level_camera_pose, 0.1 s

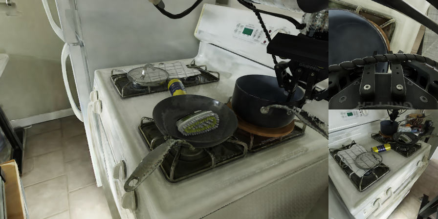R 327 233 418, 12 98 13, 65 1 -76, 25. Camera 351, 2 53 85, 100 -3 0
R582558355512598513565501424025

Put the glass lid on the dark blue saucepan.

R582558353513598513564501423044
